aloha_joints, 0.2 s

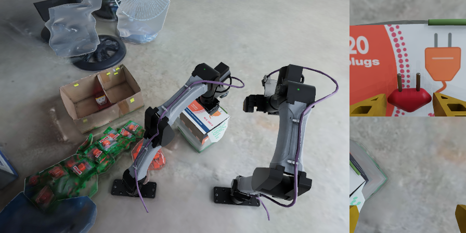R joints -13 78 97 -82 -6 -10, 280 -277 305, 47 0 -88, -2 -100 -1, 93. L joints -43 127 142 -92 0 7, 329 -79 220, 17 -15 -97, -76 -65 -3, 41. Camera -180 36 894, 56 4 -83, 7 -100 0
[-0.752, 2.212, 2.472, -1.606, -0.005, 0.114, 0.44, -0.224, 1.360, 1.701, -1.438, -0.103, -0.177, 1.00]

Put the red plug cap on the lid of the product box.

[-0.751, 2.238, 2.475, -1.581, 0.020, 0.108, 0.39, -0.224, 1.360, 1.701, -1.438, -0.103, -0.177, 1.00]
